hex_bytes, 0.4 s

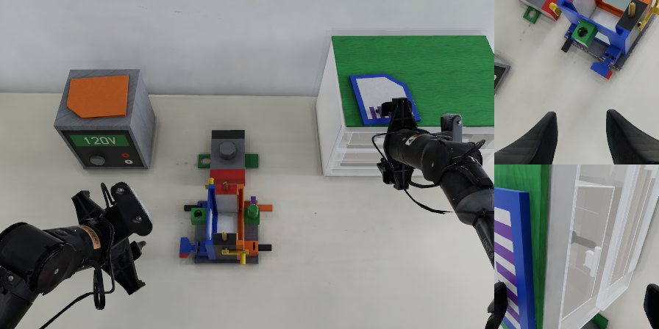R 270 642 438, -9 73 68, 9 68 -73, 99. L -185 609 226, 20 87 44, 56 27 -78, 36. Camera 865, 0 86 51, 100 0 0

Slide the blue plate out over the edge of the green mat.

7F081C7E58157F57EE010800800800800800800A2E
